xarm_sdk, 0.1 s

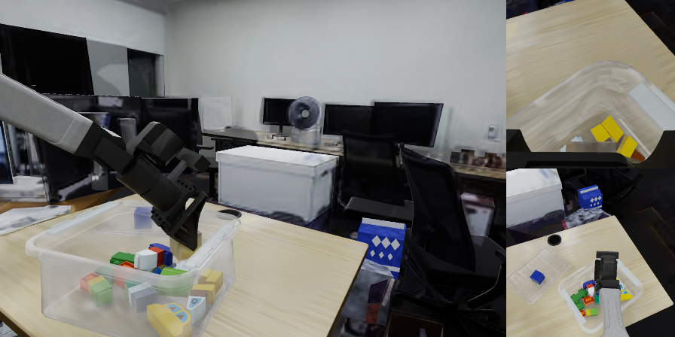R 452 -152 110, 67 -23 -71, -32 -95 0, 46. Camera 75 -589 401, 79 57 -23, 60 -80 3
arm.set_servo_cartesian([452.3, -152.0, 109.9, -180.0, -44.6, -18.9])
arm.set_gripper_position(531)

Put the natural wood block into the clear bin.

arm.set_gripper_position(92)
